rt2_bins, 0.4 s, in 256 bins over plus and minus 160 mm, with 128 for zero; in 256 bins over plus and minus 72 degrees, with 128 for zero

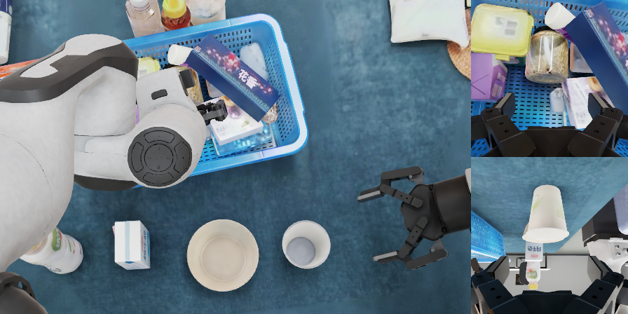R 303 -195 148, -10 86 -49, -99 -11 1, 85. L 517 77 120, 48 -4 -87, 18 -97 15, 80. Camera 161 22 1031, 29 -2 -96, -8 -100 0

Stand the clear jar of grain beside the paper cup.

0 128 128 128 128 128 128 0 128 128 129 128 128 128 15
